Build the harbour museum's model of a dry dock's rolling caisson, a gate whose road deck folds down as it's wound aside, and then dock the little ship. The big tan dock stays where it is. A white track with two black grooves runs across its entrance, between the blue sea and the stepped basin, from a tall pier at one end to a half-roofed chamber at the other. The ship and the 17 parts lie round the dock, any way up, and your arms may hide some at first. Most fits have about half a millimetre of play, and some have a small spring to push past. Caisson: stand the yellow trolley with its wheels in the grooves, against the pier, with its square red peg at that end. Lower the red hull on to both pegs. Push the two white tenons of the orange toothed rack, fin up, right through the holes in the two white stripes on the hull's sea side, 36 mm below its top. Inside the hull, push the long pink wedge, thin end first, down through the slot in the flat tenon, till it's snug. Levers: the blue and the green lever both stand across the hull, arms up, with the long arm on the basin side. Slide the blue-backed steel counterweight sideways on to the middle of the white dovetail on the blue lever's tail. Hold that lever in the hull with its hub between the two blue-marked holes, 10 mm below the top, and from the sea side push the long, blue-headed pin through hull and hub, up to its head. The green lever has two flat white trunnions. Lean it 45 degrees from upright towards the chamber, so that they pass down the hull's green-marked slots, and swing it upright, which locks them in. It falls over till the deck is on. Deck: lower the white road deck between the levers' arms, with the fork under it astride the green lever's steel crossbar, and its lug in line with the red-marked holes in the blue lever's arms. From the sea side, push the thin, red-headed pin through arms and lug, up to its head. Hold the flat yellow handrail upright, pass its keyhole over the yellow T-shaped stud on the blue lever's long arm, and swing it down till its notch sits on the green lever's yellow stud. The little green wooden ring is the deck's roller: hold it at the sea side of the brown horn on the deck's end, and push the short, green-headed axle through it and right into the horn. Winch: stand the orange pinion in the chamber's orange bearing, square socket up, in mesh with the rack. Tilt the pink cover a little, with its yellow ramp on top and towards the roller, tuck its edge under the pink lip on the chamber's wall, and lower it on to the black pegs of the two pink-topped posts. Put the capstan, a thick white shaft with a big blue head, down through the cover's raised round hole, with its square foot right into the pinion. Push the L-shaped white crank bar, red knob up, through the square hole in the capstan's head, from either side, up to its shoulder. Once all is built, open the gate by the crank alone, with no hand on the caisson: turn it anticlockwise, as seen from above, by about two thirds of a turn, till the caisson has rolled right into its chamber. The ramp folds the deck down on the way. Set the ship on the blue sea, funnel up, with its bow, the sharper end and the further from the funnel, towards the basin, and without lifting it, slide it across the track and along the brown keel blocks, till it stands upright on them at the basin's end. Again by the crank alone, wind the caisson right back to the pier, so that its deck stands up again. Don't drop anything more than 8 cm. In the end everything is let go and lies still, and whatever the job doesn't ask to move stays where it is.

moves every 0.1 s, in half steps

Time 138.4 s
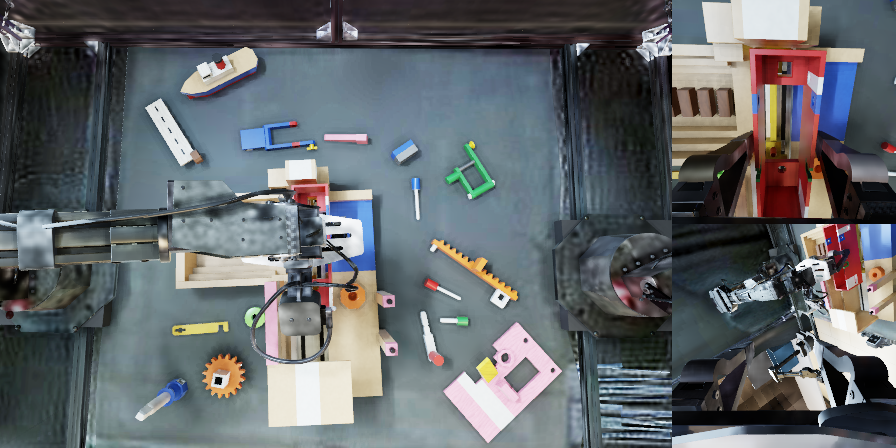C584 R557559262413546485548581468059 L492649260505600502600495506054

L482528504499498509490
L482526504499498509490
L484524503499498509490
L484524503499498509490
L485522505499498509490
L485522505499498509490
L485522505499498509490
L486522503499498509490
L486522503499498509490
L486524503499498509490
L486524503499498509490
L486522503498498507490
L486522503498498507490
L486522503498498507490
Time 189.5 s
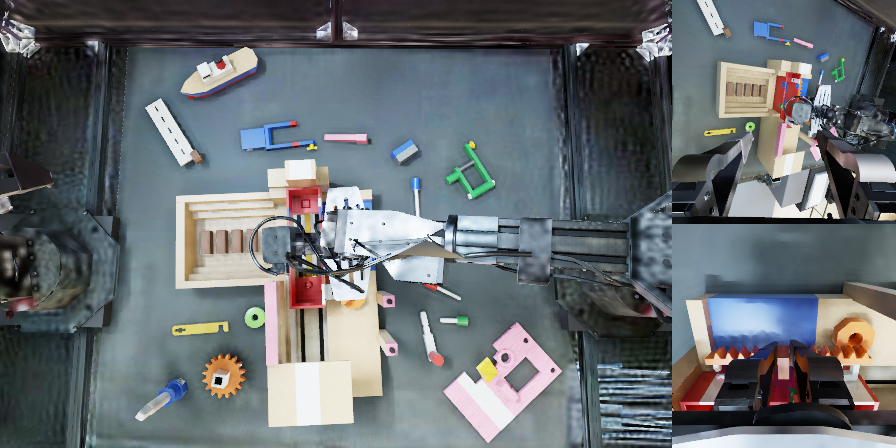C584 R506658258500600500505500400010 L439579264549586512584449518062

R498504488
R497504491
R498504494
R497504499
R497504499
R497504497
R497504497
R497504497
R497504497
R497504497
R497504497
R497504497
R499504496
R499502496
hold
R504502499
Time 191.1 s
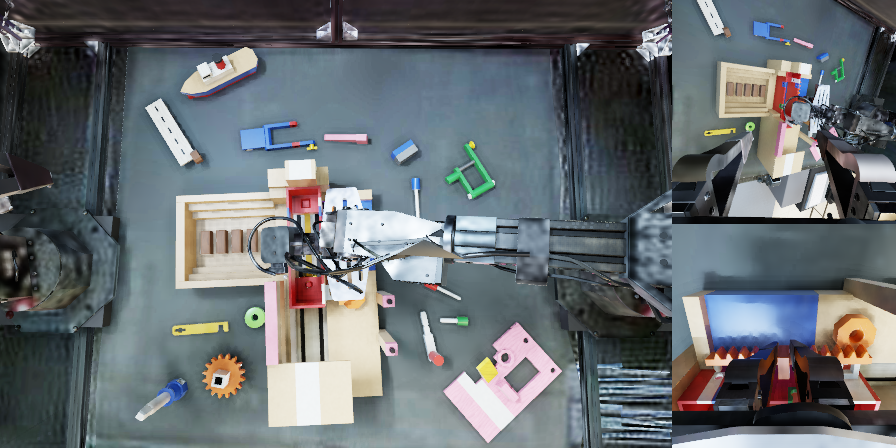C584 R505658258498600500504500400010 L439579264549586512584449518062

R504502499
R504500499
hold
R504502499
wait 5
R502500499
R501500502
R498500501
R498500501
R496500499
R495500497
R493498498
R492496501
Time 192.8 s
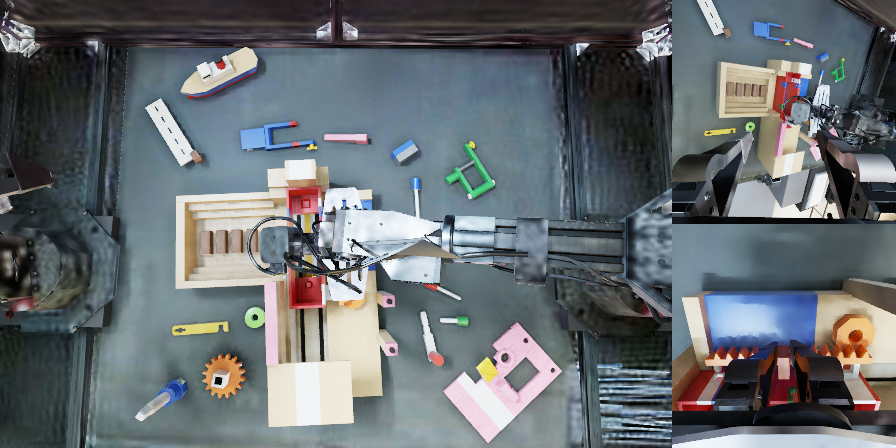C584 R505658258499600500504500400010 L439579264549586512584449518062

R492498501
R490500501
R490500501
R491500499
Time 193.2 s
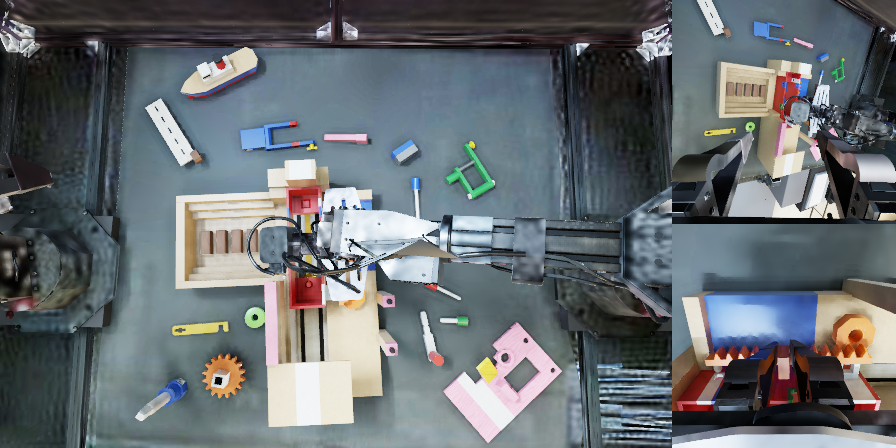C584 R505658258500600500504500400010 L439579264549586512584449518062

R492498501
R492498501
R492498501
R489498499
R492498501
R492500501
R492500501
R492500501
R492498501
R492500501
R491498499
R492498501
R494498500
R494498500
R494500500
R494498500
R495498504
R496502508
R494502508
R495500510
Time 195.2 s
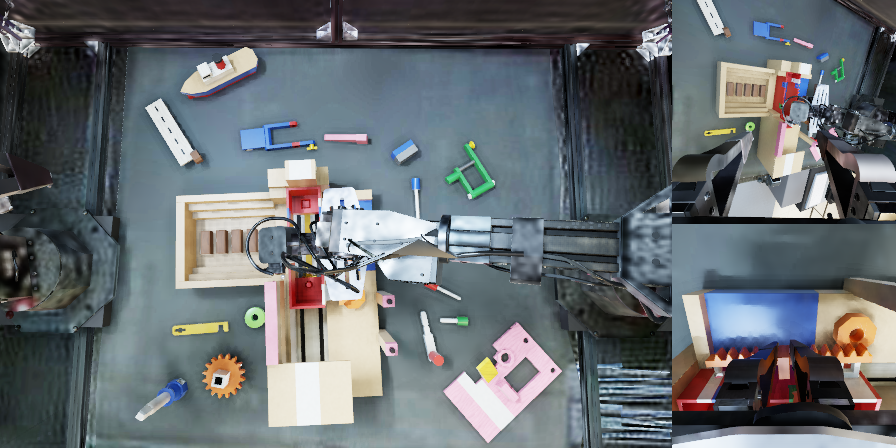C584 R504658258500600500505500400010 L439579264549586512584449518062

R495500510
R495500510
R496500506
R497502503
R497502499
R496500495
R496502495
R497502492
R497502491
R497502486
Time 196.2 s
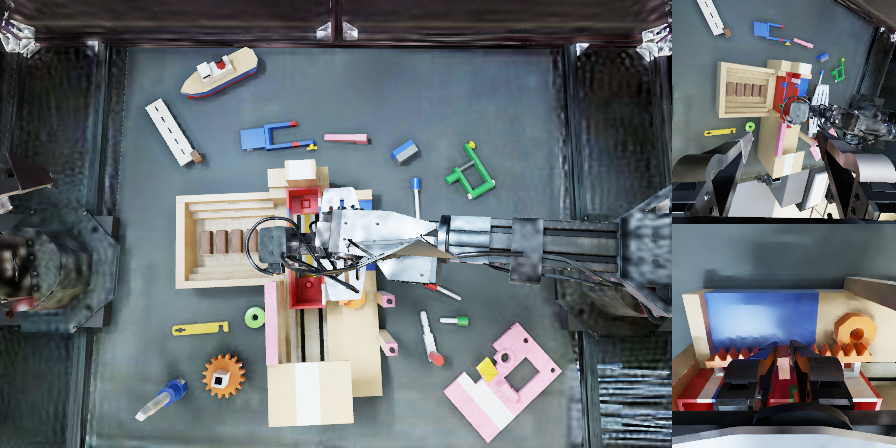C584 R504659258500600500504500400010 L439579264549586512584449518062

R498502488
R498502488
R497504491
R497504492
R497504497
R497502499
hold
R497504499
R497504499
R497502499
R497504499
R497504499
R497502499
R497504499
R497504499
R497502499
R497504499
R497504499
hold
R497502499
R497504499
R497502499
R497504499
R497502499
R498500501
R496500501
R494502500
R494500500
R493500498
R491498499
R491498499
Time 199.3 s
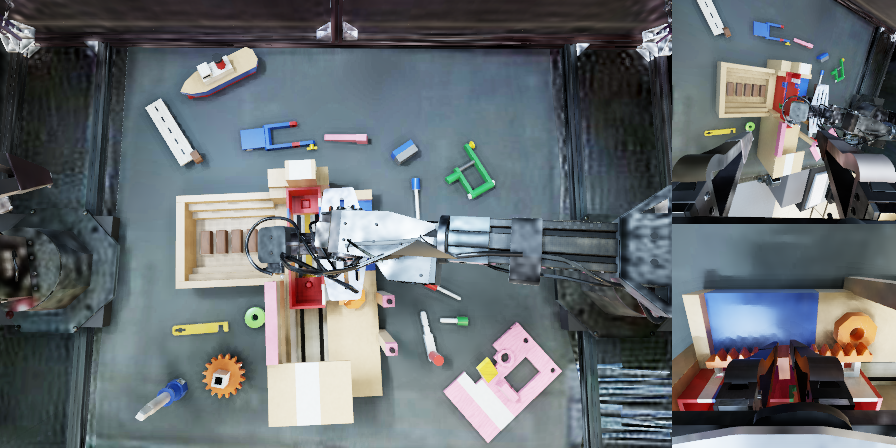C584 R504658258500600500504500400010 L439579264549586512584449518062

R489498499
R488500502
R489500499
R489500499
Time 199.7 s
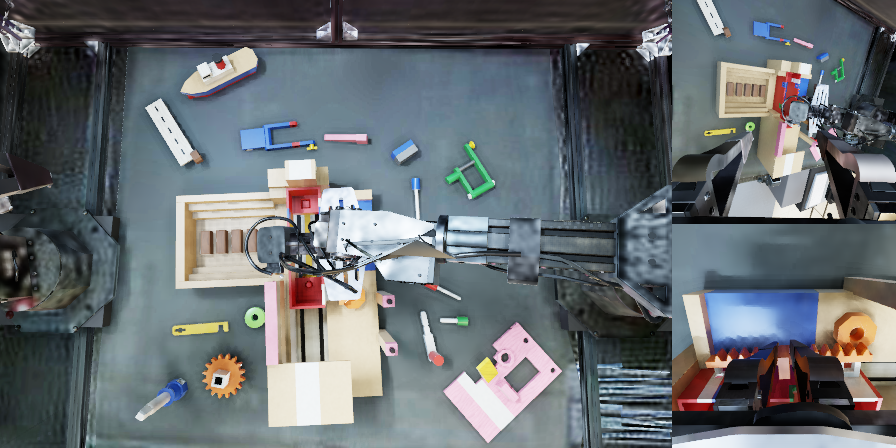C584 R504658258501600500504500400010 L439579264549586512584449518062

R489500499
R489500499
R489500499
R489500499
R489498499
R489500499
R489498499
R489500499
R489500499
R489500499
R489500499
R489500499
R489500499
R489500499
R489500499
R492498501
R494496502
R494496500
R496496499
R495496497
R495496497
R494498496
R494498496
R495500497
R494502496
R495502497
R495504497
R496504499
R496506501
R494504502
R495504504
R495504504
R494500506
R496500506
R495498504
R495500504
R495500504
R495500504
R495500504
R495500504
R495500504
R495500504
R495500504
R495500504
R495500504
R495500504
R495500504
R495500504
R495498504
R494496502
R494496500
R496494499
R495494497
R495494497
R494496496
R496498493
R496500493
R496502493
R494502496
R494504496
R495506497
R494506500
R494506502
R495506504
R494504506
R494502506
R496502506
R496500506
R496500506
R496500506
R496500506
R494500506
R496500506
R494500506
R496500506
R496500506
R496500506
R494498506
R496500506
R496500506
R495498504
R496500506
R495498504
R494496502
R494494502
R494492500
R495492497
R494494496
R496494493
R496496493
R496498493
R496500493
R496504493
R494504496
R495506497
R494508500
R494508502
R496506506
R494504506
R494504508
R494502508
R494498508
R494498506
R494500506
R494500506
R494498506
R494498506
R494500506
R494500506
R494500506
R494500506
R494500506
R494498506
R494498506
R494498506
R494496506
R495494504
R494494502
R494492500
R495492497
R494492496
R496492493
R495494491
R495498491
R495500491
R495502491
R494506494
R494508496
R496510499
R494510502
R495510504
R494506506
R495504510
R495502510
R494500508
R494498508
R494500508
R494502508
R492500509
R494502508
R494502508
R494502508
R494500508
R494502508
R492500509
R494502508
R494502508
R494502508
R494502508
R492498509
R494502508
R496500508
R497500505
R499498503
R501496502
R503496501
R504494501
R504494501
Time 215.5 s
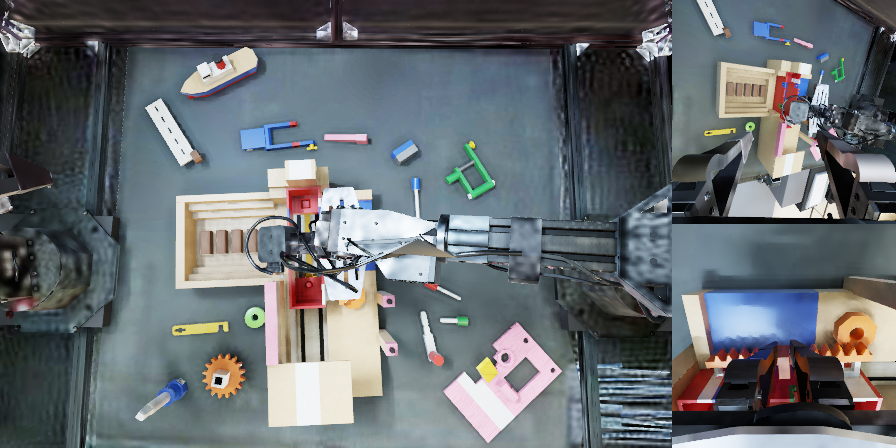C584 R504659258500600500504500400010 L439579264549586512584449518062

R503494501
R504494501
R504494501
R504494501
R504494501
R503494501
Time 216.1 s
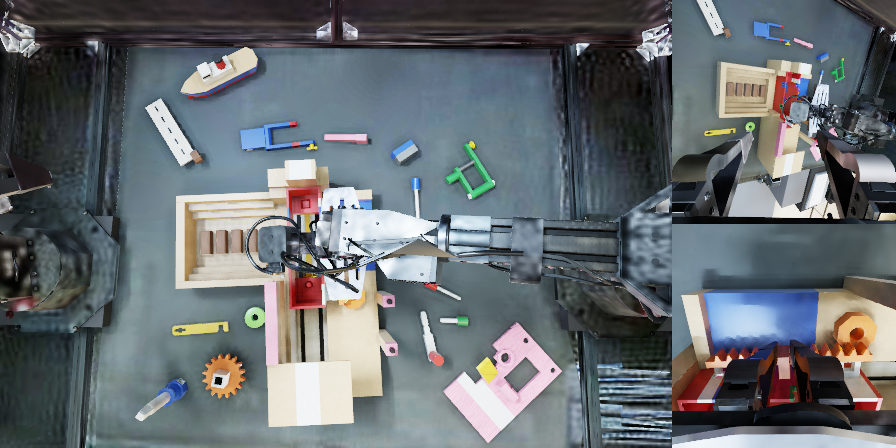C584 R504659258499600500504500400010 L439579264549586512584449518062

R503494501
R503494501
R504496501
R504496501
R504496501
R503494501
R503496501
R503496501
R503496501
R503496501
R502496499
R500494500502500499491
R497494499
R496494499
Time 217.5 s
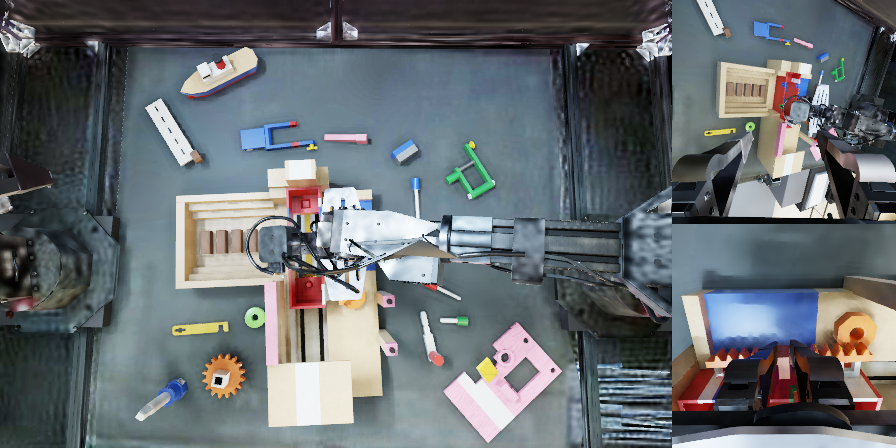C584 R504658258499600500503500400010 L439579264549586512584449517062

R496494499
R495494497
R496494499504500501491
R497494497
R497494497
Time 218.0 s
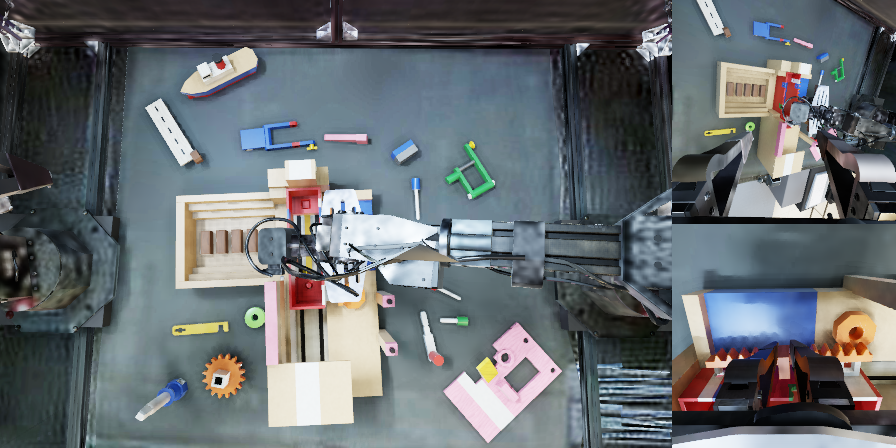C584 R504658258499600501503501400010 L439579264549586512584449517062

R495494497
R496494499
R496494499
R496492501
R496492501
R496492501
R497492503503498501491
R497492503
R496492501
R496492501
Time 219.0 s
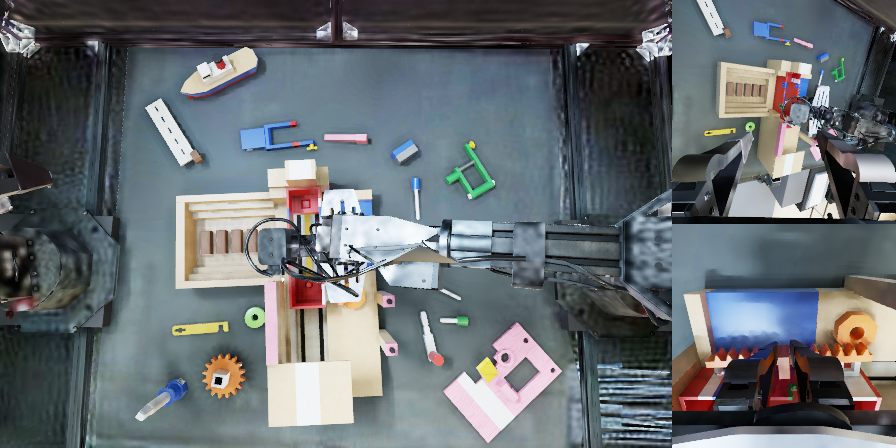C584 R504658258499600502503502400010 L439579264549586512584449517062

R496492501
R498494501
R498496501
R498496501
R498496501
R498496501
R498496501
R498496501
R498496501
R498496501
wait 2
R498498501
R496498499
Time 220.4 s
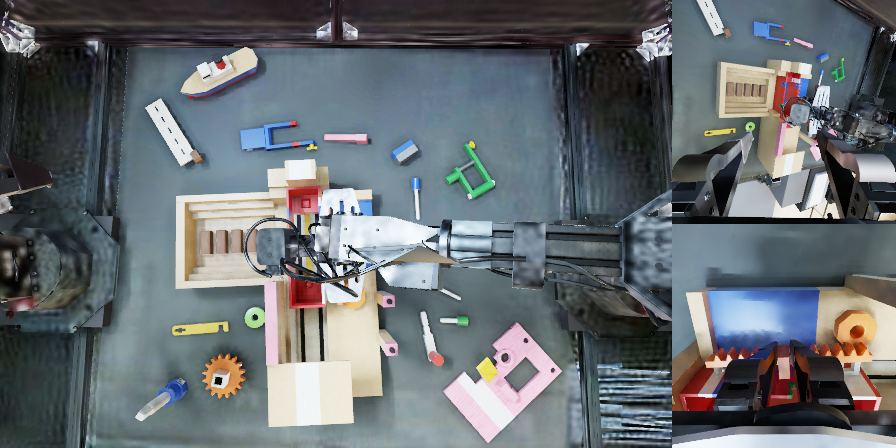C584 R504657258499600503504503400010 L439579264549586512584449517062

R494498500
R494500500
R494502500
R494502500
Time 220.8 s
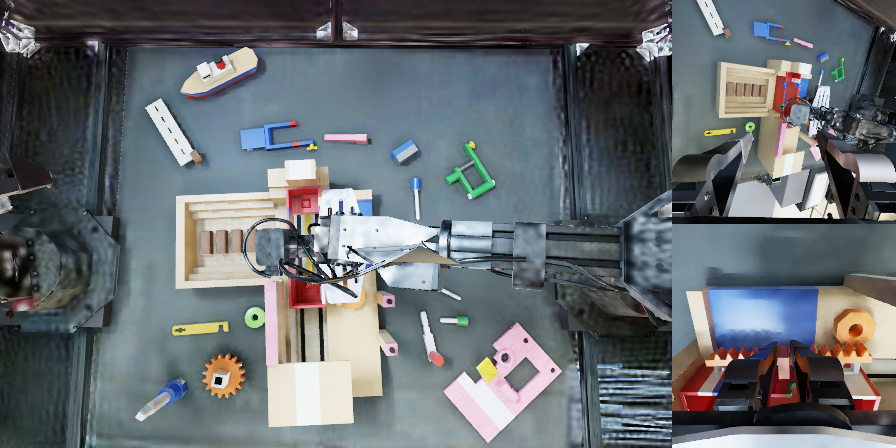C584 R504657258499600502504503400010 L439579264549586512584449517062

R492502501
R492504503
R494506502
R495508504
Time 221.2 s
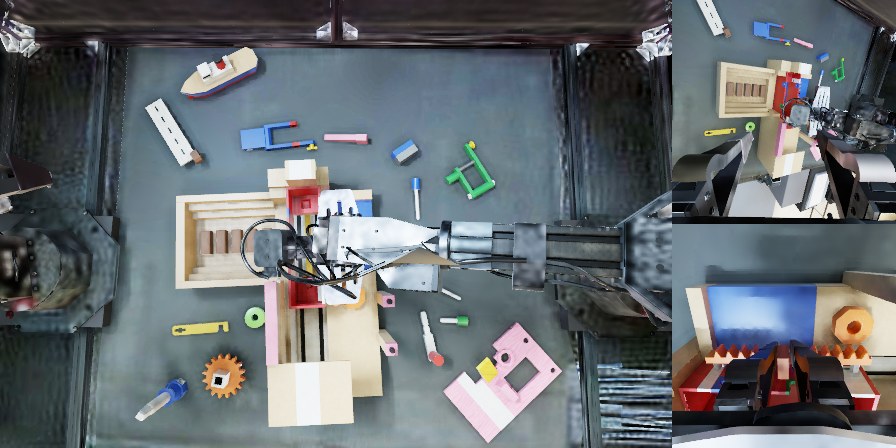C584 R503656257498600502504502400010 L439579264549586512584449517062

R497508503
R497508503
R497508503
R495508504
R497508503
R497508503
R497510503
R497510503
R497510503
R497508503
R497508503
R497510503
R497510503
R494510502
R492510503
R491510503
R492510503
R494510502
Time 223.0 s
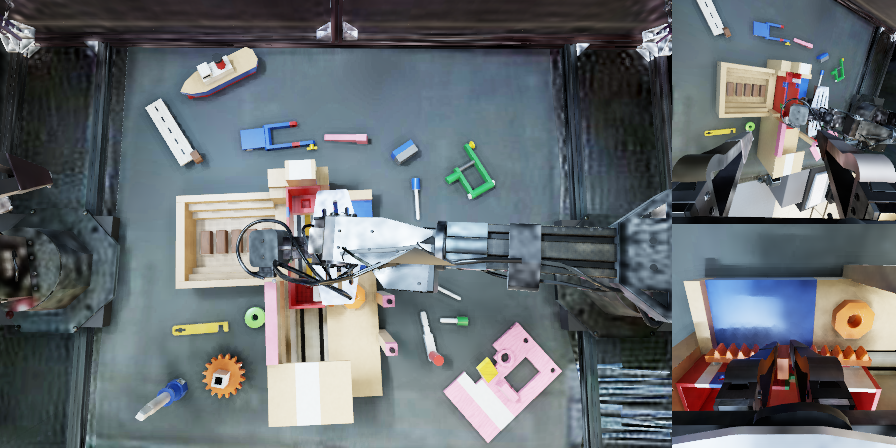C584 R501656257498600502504502400010 L439579264549586512584449517062

R499510503
R501512502
R503512503
R503510503
R503512503
R503512503
R503510503
R503510503
R500510500
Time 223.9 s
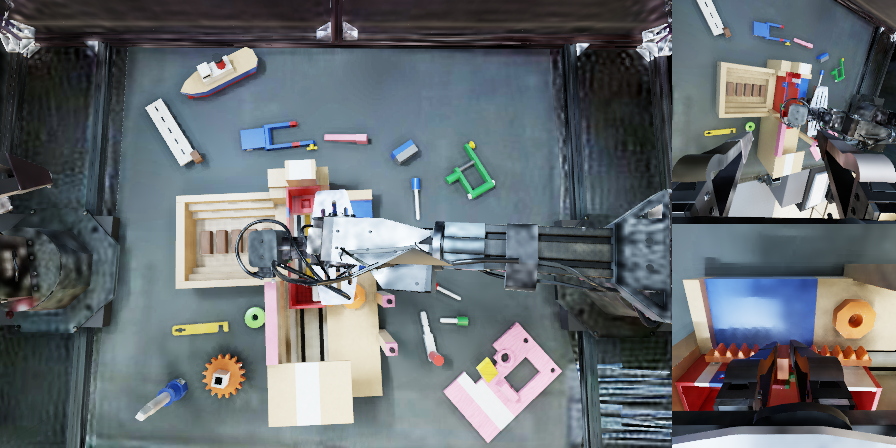C584 R501657257498600502504503400010 L439579264549586512584449517062

R500506500
R502504499
hold
hold
R503504501
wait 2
R497502499
R496502499
R492500501
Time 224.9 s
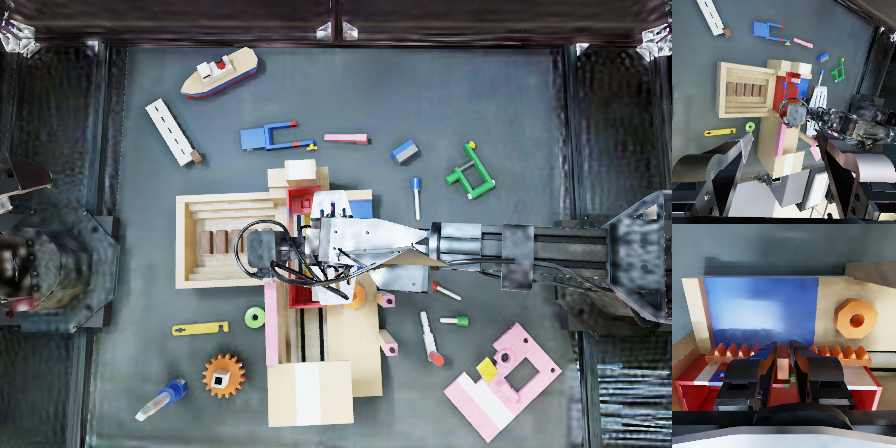C584 R501657257498600503504503400010 L439579264549586512584449517062

R492502501
R494502500
R496502501
R496502501
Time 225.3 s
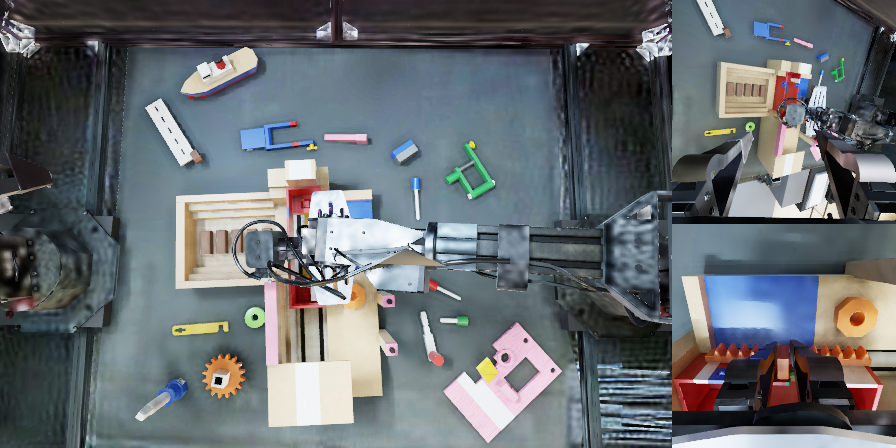C584 R500657257499600503504503400010 L439579264549586512584449517062

R496500499
hold
R496500499
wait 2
R496500499
hold
R496500499
R494500502
R494500500
R492500501
R492500501
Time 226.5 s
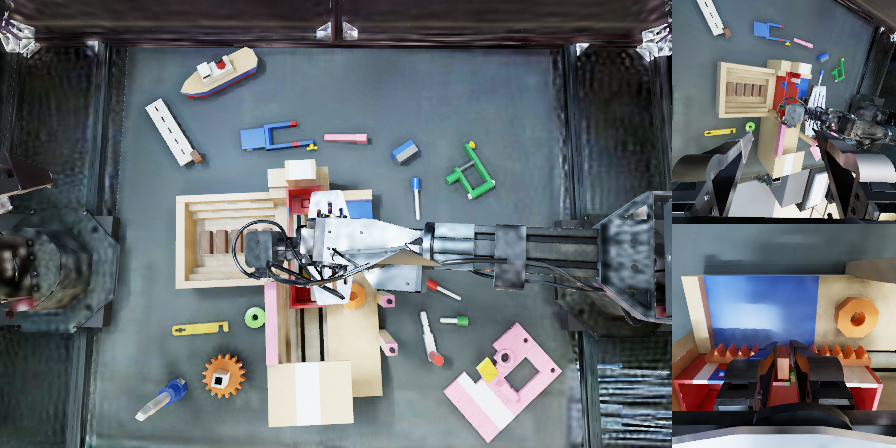C584 R500658257500600503504503400010 L439579264549586512584449517062

R492498501
R494498500
R494498500
R494498500
R494498500
R494498500
R494498500
R494498500
R494498500
R494498500
R494498500
R494498500
R494498500
R494498500
R496498499
R500500500500500500491
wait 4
R500500500500500500518
R500500500500500500518
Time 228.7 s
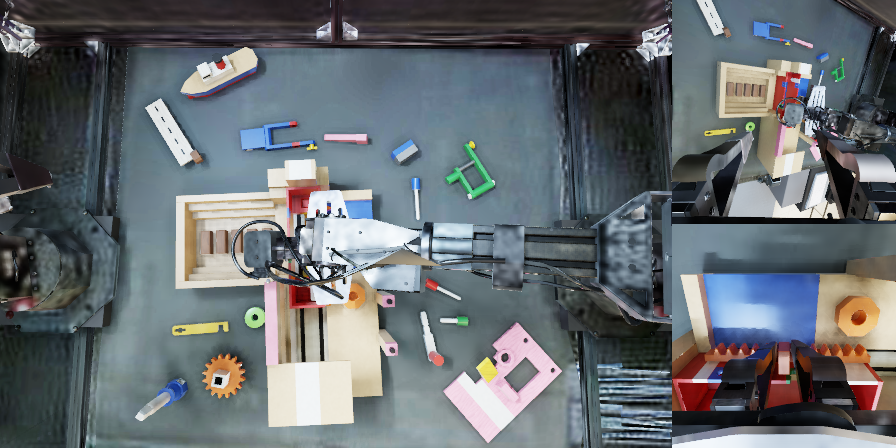C584 R500658257499600503504503400019 L439579264549586512584449517062

R502500499500500500514
R506502500
R506502498
R506502498
R506502500
R507502502
R506502500
R506502500
R506502500
R506502498
R506502498
R506502498
R506502500
R506502500
R506502498
R506502498
R506502500
R506502500
R506502500
R506502500
R506488500499500498509
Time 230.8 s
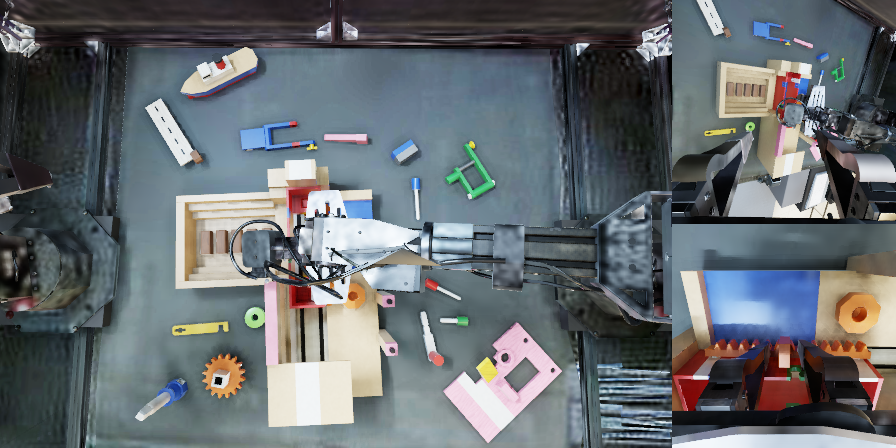C584 R499657257499600503504503400027 L439579264549586512584449517062

R506474498499500498509
R504462499499500498505
R502452499
R502438499
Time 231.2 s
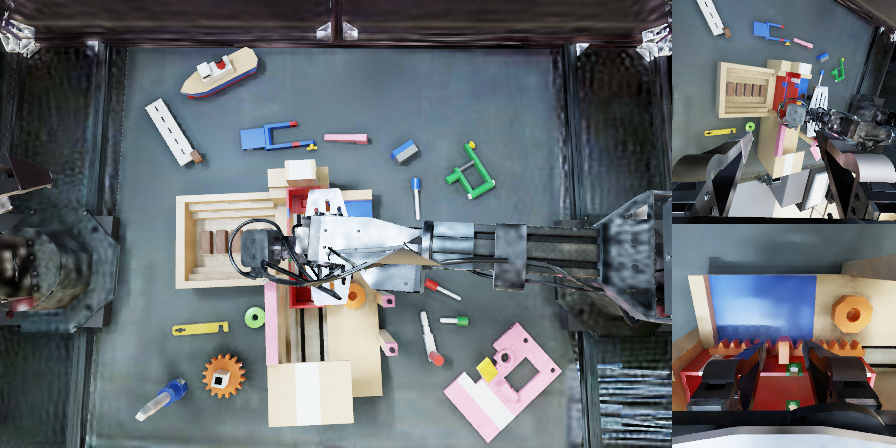C584 R500654257502600502504502400035 L439579264549586512584449517062

R500426500
R502424506500514506500
R504426513496526508500
R505438521495536510500
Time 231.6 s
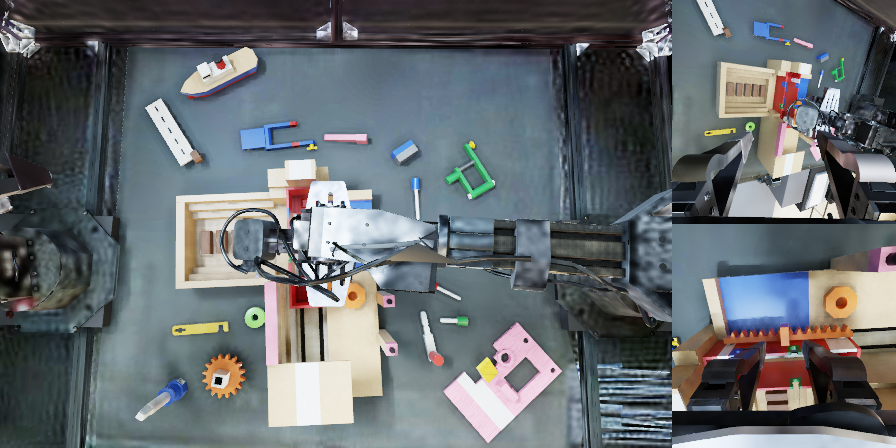C584 R500644258500600501494501400035 L439579264549586512584449517062

R507452527495542510500
R505464528495544510500
R505470528495544510500
R508476525494542508500
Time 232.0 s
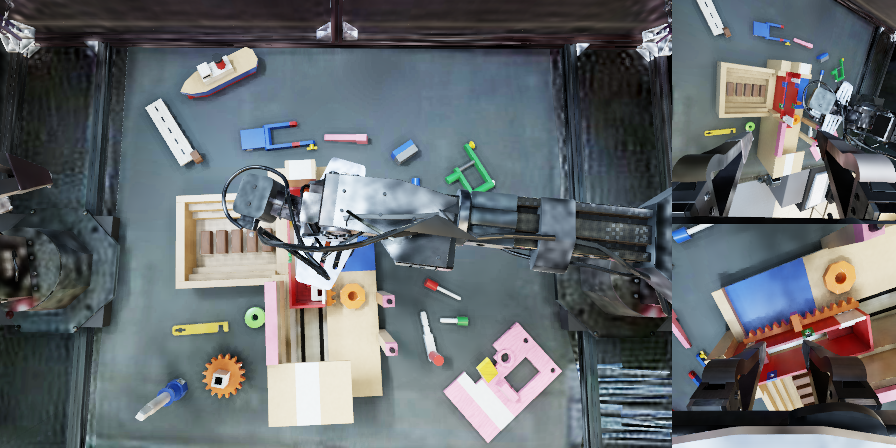C584 R499639262495600499468498405035 L439579264549586512584449517062

R511480526492544509500
R513484527492544507500
R513484527492544507500
R515484527494542506500
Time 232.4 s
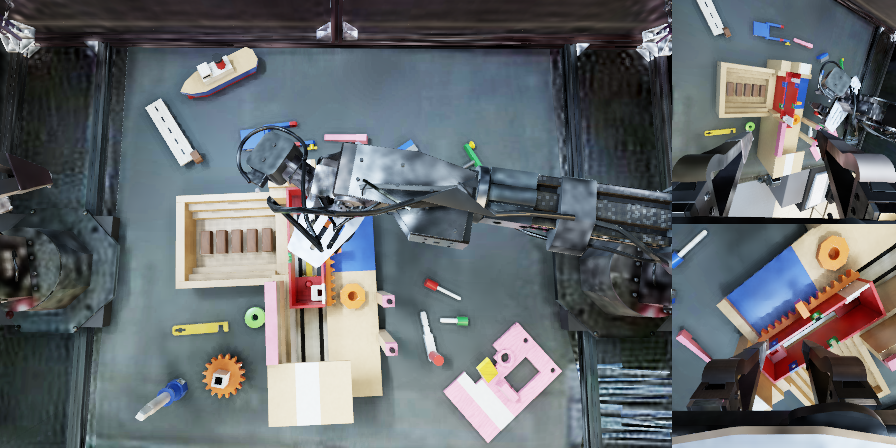C584 R500637267490599497443492418035 L439579264549586512584449517062

R515484525494542506500
R514482523492542507500
R515484525492544507500
R515484525491544505500
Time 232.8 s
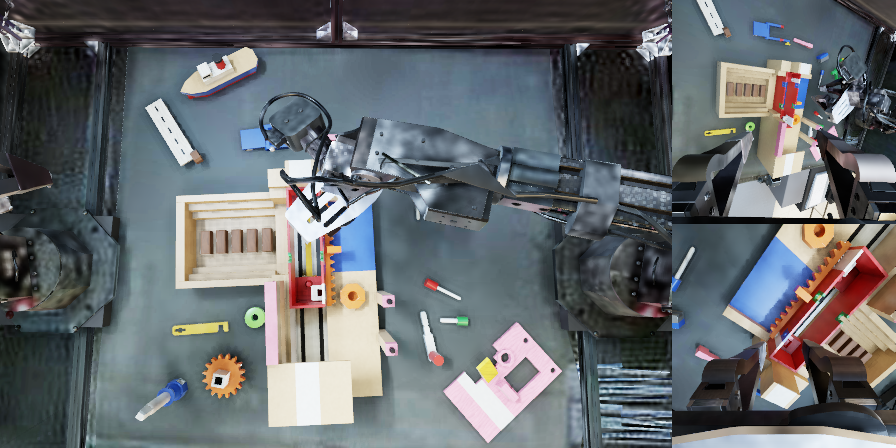C584 R501634271485599496424486437035 L439579264549586512584449517062

R515486527491542505500
R517486526489542506500
R517486526489542506500
R515486525490544508500
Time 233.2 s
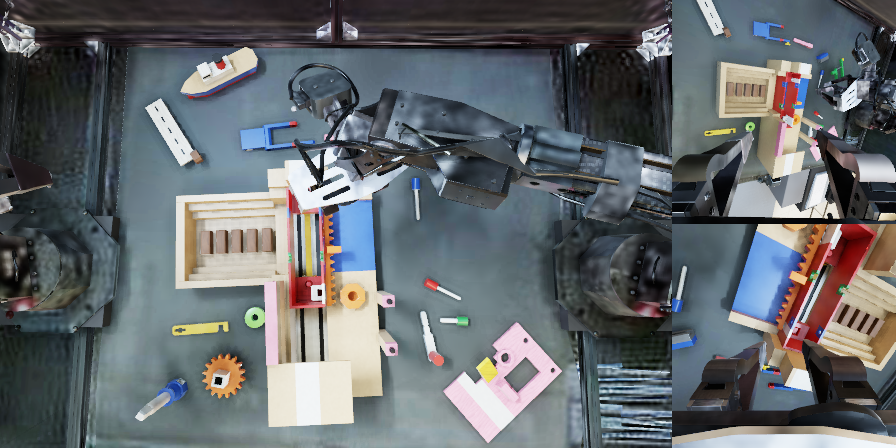C584 R502633275481598495412481458035 L439579264549586512584449517062

R517486526489544506500
R516486524489542506500
R516488524489542506500
R516488524489542506500
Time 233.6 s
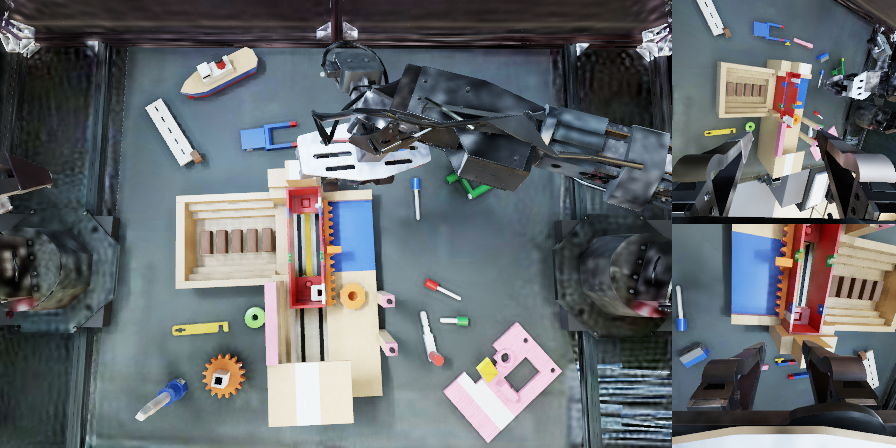C584 R503630279475597495404474488035 L439579264549586512584449517062

R519486525489542506500
R519488525489538504500
R518490521491534503500
R516494516492528503500
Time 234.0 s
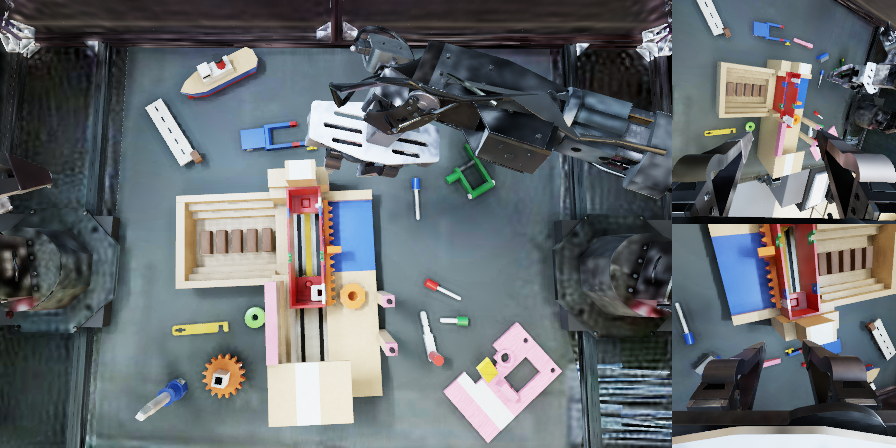C584 R504628283471596495405472512035 L439579264549586512584449517062

R515494514492524503500
R515494514492524503500
R516494516492526503500
R516496511494520502500
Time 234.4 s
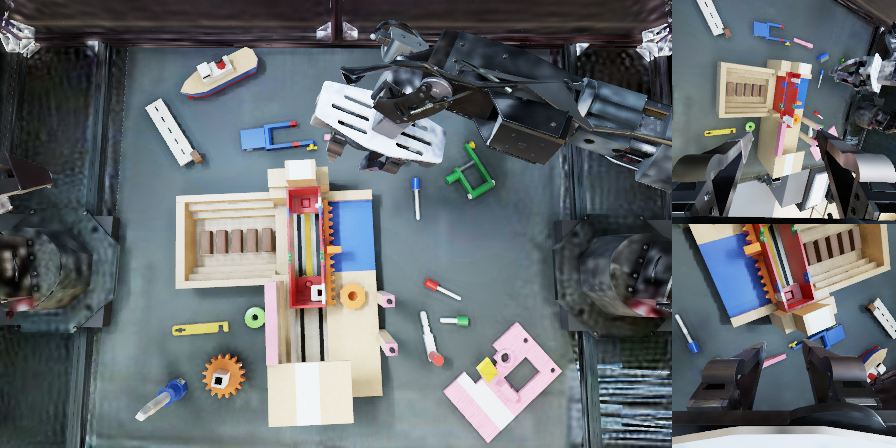C584 R505627286468595495409470528035 L439579264549586512584449517062

R513500506498510501500
R511500503
R511502501
R511502501
R511502501
R511502501
R511502501
R511502501
R511502501
R511502501
R511502501
R511500501
R511502501
R513498508494516502500
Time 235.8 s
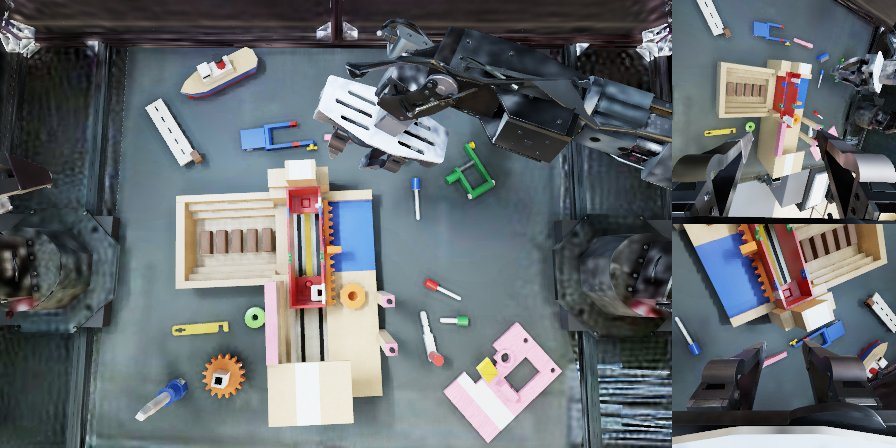C584 R505626286467594496410470532035 L439579264549586512584449517062

R516494518489530504500
R516492524487540504500
R519490525487542504500
R518490523485540507500
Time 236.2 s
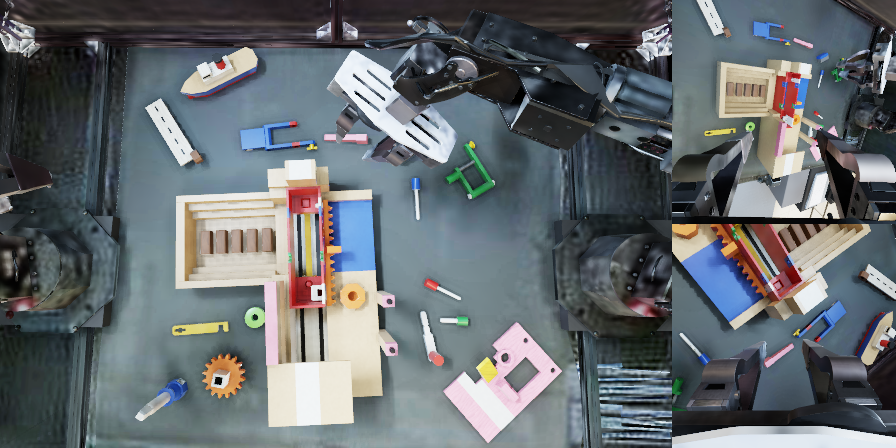C584 R507625290464593497420470552035 L439579264549586512584449517062

R516490524485540507500
R518492523485540505500
R518492523485540505500
R518492521484540508500
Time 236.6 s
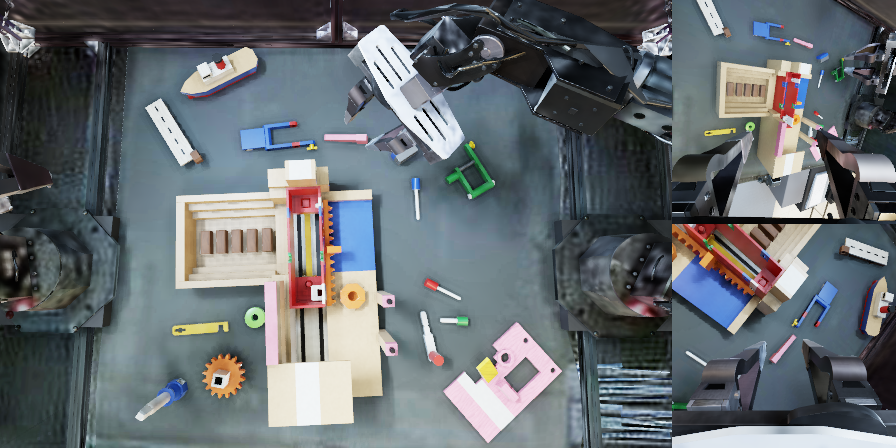C584 R509622294459591498437473573035 L439579264549586512584449517062

R518492523484540508500
R519492525484540508500
R520494523483540506500
R520496523483540506500
